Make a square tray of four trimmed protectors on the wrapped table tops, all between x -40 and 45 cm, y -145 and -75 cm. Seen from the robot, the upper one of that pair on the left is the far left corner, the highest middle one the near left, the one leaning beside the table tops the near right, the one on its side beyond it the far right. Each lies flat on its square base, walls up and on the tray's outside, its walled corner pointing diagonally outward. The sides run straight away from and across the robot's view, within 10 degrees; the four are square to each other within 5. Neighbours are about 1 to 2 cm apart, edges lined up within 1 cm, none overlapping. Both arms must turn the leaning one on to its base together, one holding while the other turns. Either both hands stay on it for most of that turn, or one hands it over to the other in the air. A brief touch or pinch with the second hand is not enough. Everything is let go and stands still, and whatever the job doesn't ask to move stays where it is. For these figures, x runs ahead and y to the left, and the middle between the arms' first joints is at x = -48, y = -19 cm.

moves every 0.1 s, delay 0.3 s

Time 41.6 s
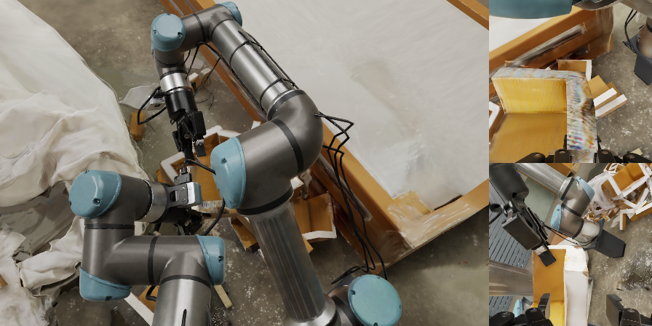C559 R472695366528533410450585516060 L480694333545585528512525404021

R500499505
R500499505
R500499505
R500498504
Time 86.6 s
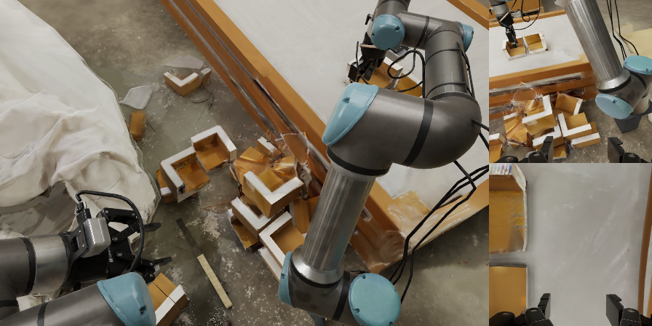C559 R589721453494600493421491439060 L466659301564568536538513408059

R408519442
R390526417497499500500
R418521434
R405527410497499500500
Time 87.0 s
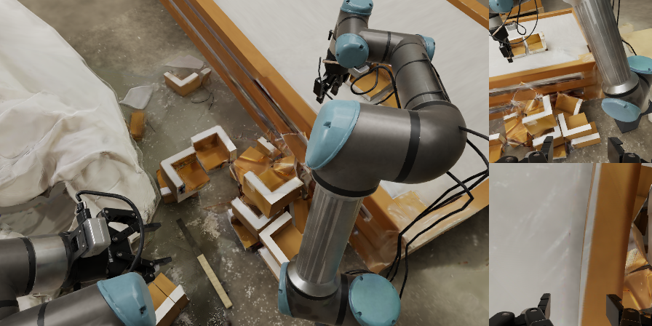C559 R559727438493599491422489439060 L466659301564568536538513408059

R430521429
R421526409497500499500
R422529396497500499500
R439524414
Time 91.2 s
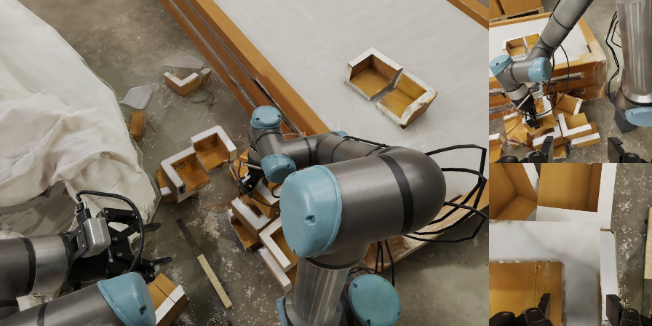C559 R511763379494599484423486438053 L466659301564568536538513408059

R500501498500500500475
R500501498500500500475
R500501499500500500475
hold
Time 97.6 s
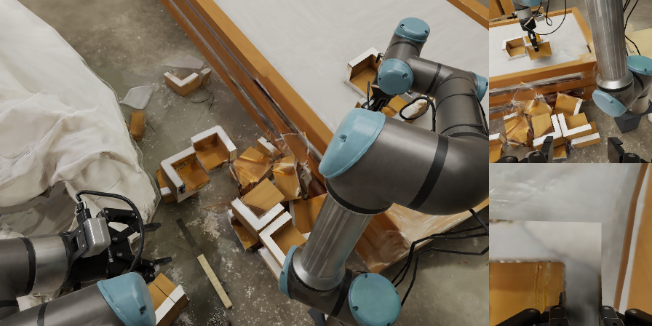C559 R597726423495600494423492436025 L466659301564568536538513408059

R499511503
R498515504500501499490
R498519504
R498522505
R498523505
R499520504
R499520504
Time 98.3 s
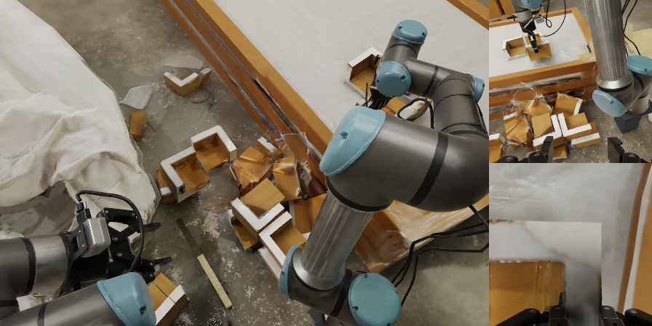C559 R597729424496600494423493437025 L466659301564568536538513408059

R499521504
R499519502
R499518501
R499516500
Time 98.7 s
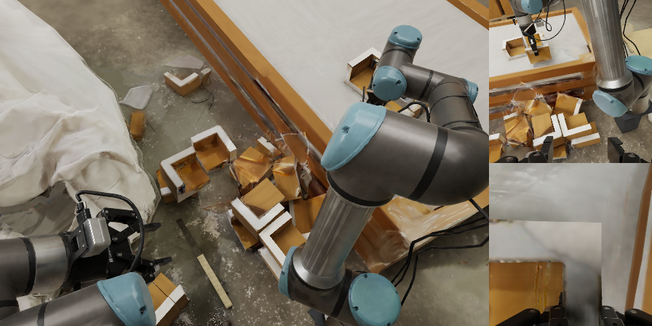C559 R597734425496600494423493437025 L466659301564568536538513408059

R499514500
R499511499499500501514
R499507499
R499504499499500501505
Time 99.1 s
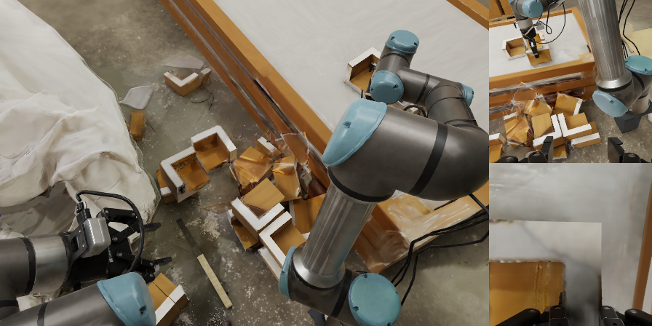C559 R597738426496600494423493437025 L466659301564568536538513408059

R499502499500500500505
hold
R499501499500500500494
R499501499500500500509
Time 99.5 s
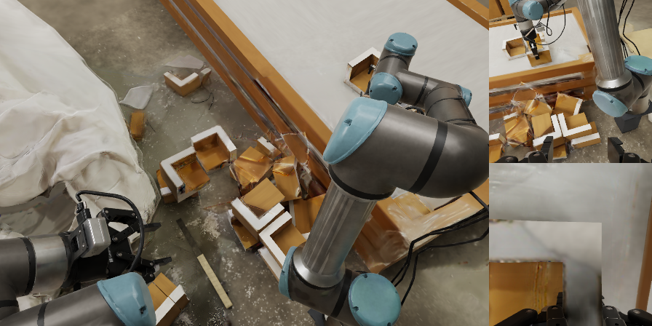C559 R597740426496600494423493437034 L466659301564568536538513408059

R499500499500500500511
R499500500500500500525
R500499500500500500523
R500488501500500500521
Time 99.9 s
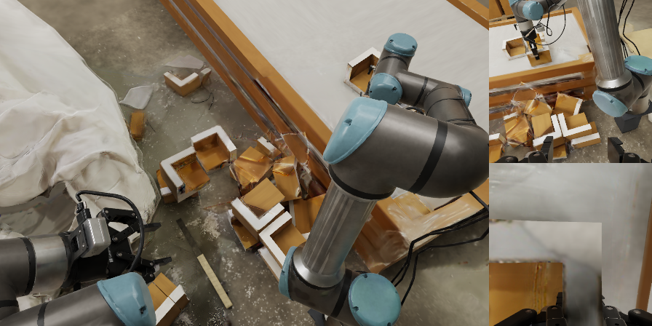C559 R597740426496600493423493437033 L466659301564568536538513408059

R501478502500500500519
R500458503500500500507
R500441504500500500505
R485431503
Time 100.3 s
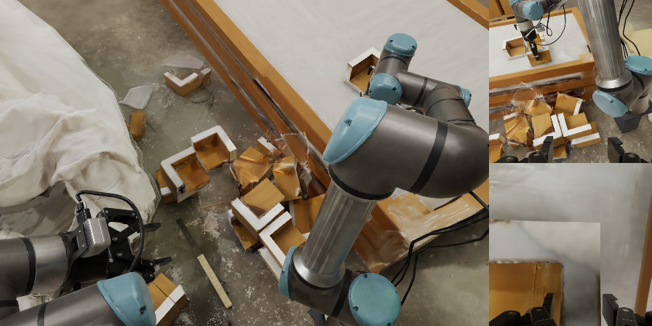C559 R596740425496600493423493437054 L466659301564568536538513408059

R470425502
R471441501
R477459500
R486476500
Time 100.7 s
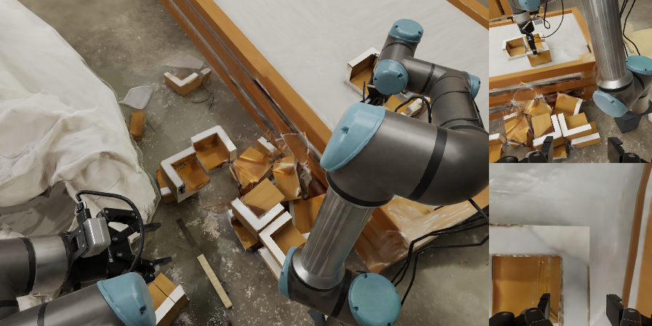C559 R595726426496600493423492437060 L466659301564568536538513408059

R493487500
R497493501
R499496501
R500498501
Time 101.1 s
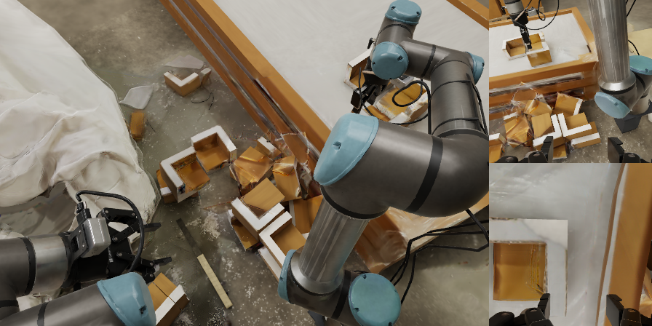C559 R590717426496600493423492437060 L466659301564568536538513408059

hold
hold
hold
hold
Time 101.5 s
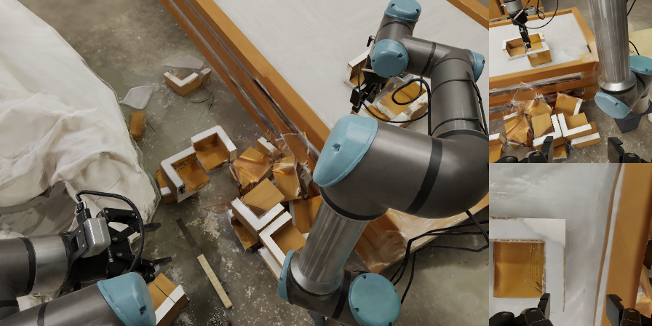C559 R589715426496600493423493437060 L466659301564568536538513408059

R493503505500497500500
R470510517501489501500
R434522533502477503500
R389536548503463505500
R401532541503467505500
R363543544504457506500
R393534531503467505500
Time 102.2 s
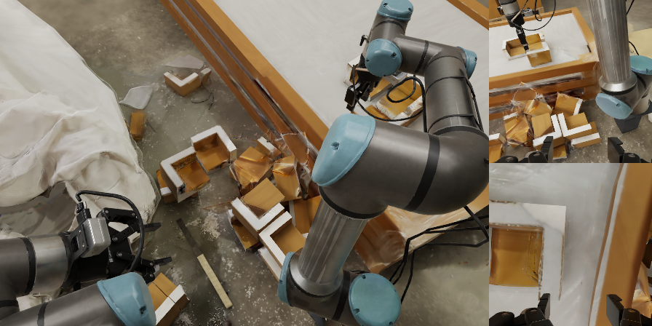C559 R580718431495600494430492429060 L466659301564568536538513408059

R353546528503456506500
R384537519502466505500
R341551511503455507500
R375540504502465505500
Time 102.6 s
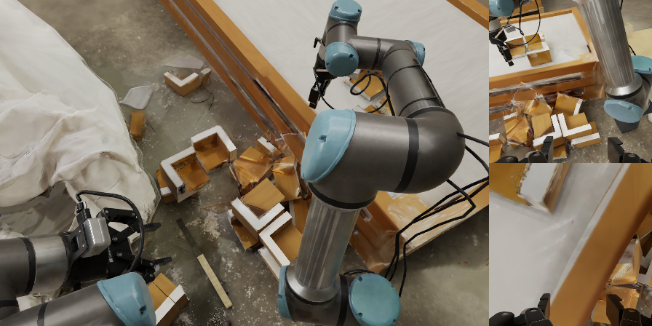C559 R554726440493600495454492412060 L466659301564568536538513408059

R335554491503455507500
R371542488502465505500
R404532489502474504500
R376542474502466505500
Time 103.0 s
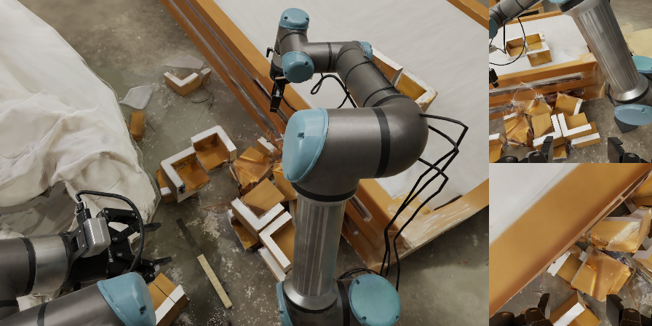C559 R517737444489599494489493401060 L466659301564568536538513408059

R405533477501474504500
R369547459502464506500
R397537465501472505500
R380544451501467506500
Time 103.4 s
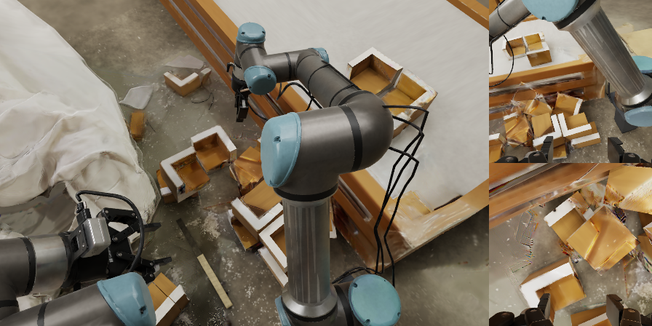C559 R489747440487599493516495401060 L466659301564568536538513408059

R411534461501475504500
R409536454501474504500
R425530459501478503500
R445523469501484502500
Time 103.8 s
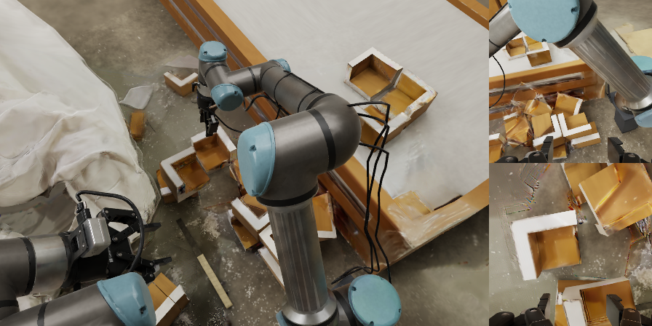C559 R465755432485598490538497408060 L466659301564568536538513408059

R465515479500490502500
R481509488500494501500
R491505494
R496503497
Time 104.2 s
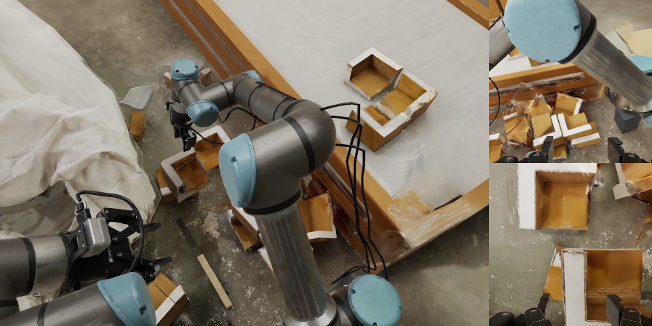C559 R446762421484598488556499417060 L466659301564568536538513408059

R498502499
R499502499
hold
hold
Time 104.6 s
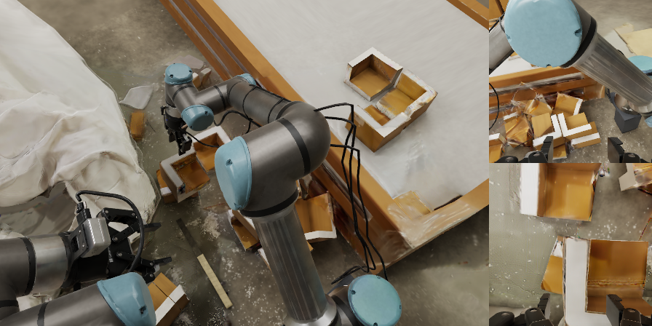C559 R443763420484598488558499418060 L466659301564568536538513408059

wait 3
R503505501
R505511502
R507515502
R509519502499501500500
R509521502
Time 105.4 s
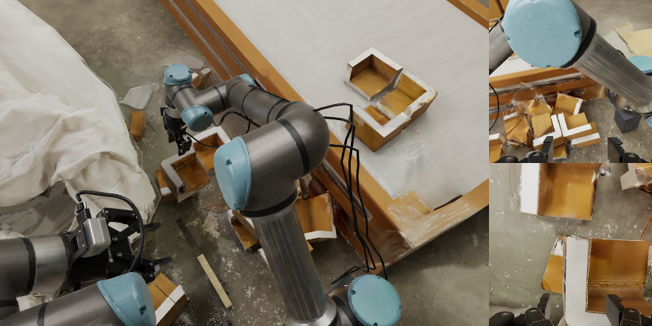C559 R443764420484598488558499419060 L466659301564568536538513408059

R509523502
R508520502
R506521501
R503522500
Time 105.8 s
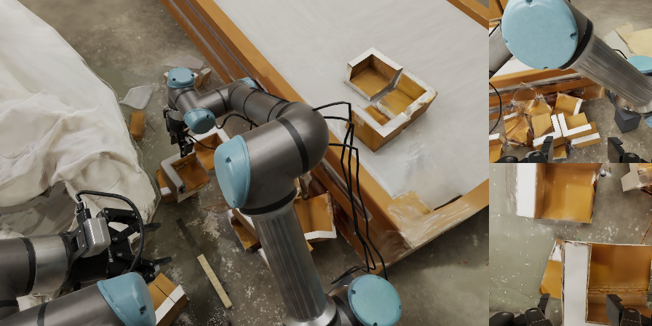C559 R445768420484598488558499418060 L466659301564568536538513408059

R501523499
R500521498
R499521498
R498522497
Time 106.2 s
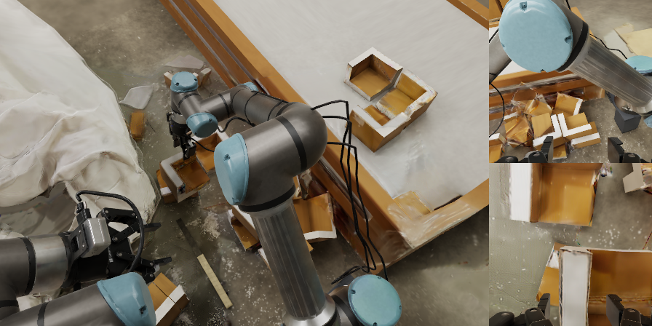C559 R446774421484598487557499418060 L466659301564568536538513408059

R497523496
R497520496
R498518497
R498515497
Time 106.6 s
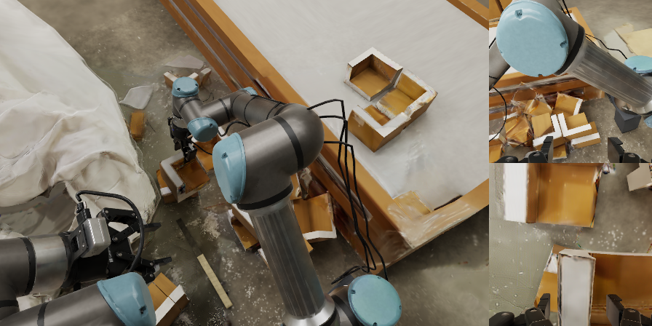C559 R446778421484598487557499418060 L466659301564568536538513408059

R498514497
R498513497
R499510498500500499460
R499507498500500499460
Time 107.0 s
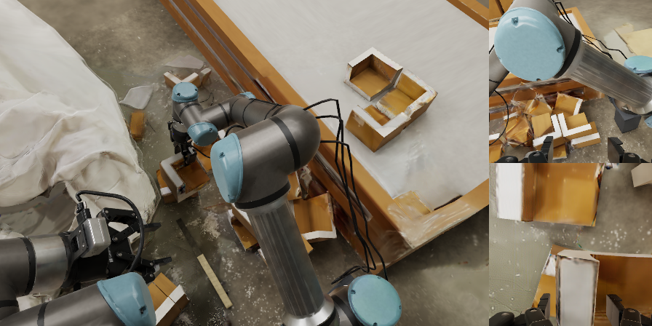C559 R445783420484598487557499418060 L466659301564568536538513408059

R500504499500500499460
R500502500
R500501500500500500460
R500500500500500500466
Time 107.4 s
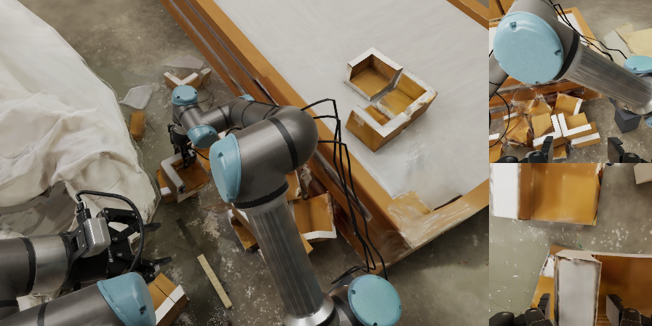C559 R445785419484598487557498418047 L466659301564568536538513408059

R500500500500500500473
R500500500500500500473
R500500500500500500473
hold
